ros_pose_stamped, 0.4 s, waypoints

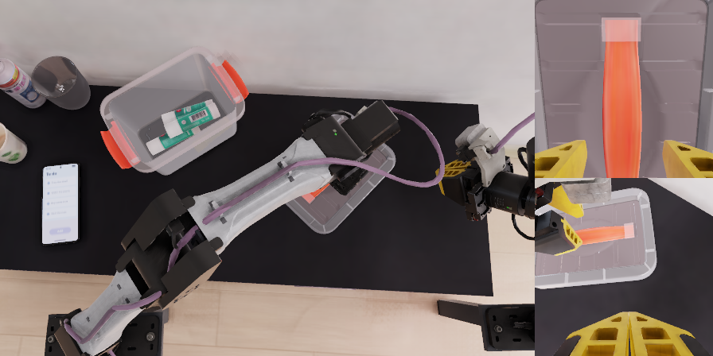R 261 -199 137, 44 54 -72, 66 -74 -16, 0. L 303 -37 50, 17 -20 -96, -72 -69 2, 48. Camera 109 102 771, 23 -1 -97, -2 -100 0
right_pose: {position: {x: 0.2613, y: -0.1989, z: 0.1365}, orientation: {x: -0.877, y: -0.302, z: -0.318, w: 0.199}}
right_gripper: {position: 0.0000}
left_pose: {position: {x: 0.3031, y: -0.0370, z: 0.0495}, orientation: {x: 0.913, y: -0.387, z: 0.118, w: 0.061}}
left_gripper: {position: 0.0475}

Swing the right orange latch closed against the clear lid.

right_pose: {position: {x: 0.2635, y: -0.1915, z: 0.1432}, orientation: {x: -0.865, y: -0.313, z: -0.332, w: 0.211}}
left_pose: {position: {x: 0.3055, y: -0.0378, z: 0.0167}, orientation: {x: 0.909, y: -0.398, z: 0.119, w: 0.045}}
